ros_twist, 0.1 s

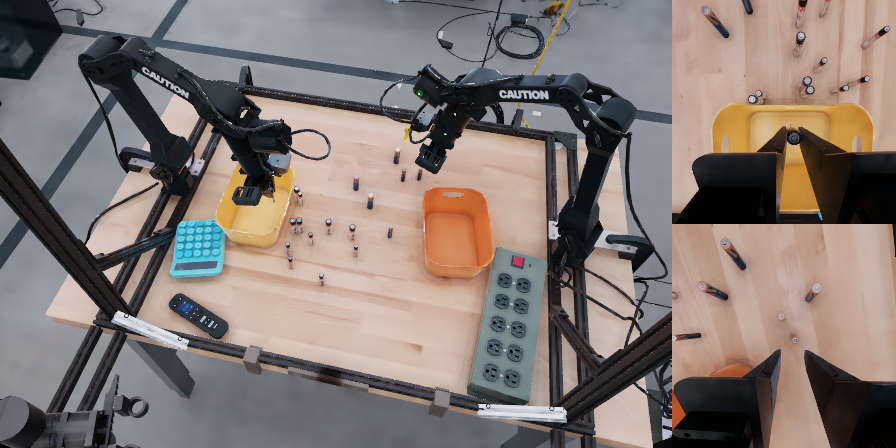R 154 -123 90, 5 24 -97, 97 -25 -2, 27. L -27 210 103, 1 -26 -97, -100 1 -1, 13. Camera -666 -84 993, 54 12 -83, 22 -98 0

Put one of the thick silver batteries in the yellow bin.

right_twist: {linear: {x: 0.020, y: 0.036, z: -0.125}, angular: {x: -0.03, y: -0.04, z: 0.01}}
right_gripper: {position: 0.027}
left_twist: {linear: {x: 0.001, y: 0.003, z: -0.132}, angular: {x: -0.01, y: 0.00, z: 0.07}}
left_gripper: {position: 0.000}
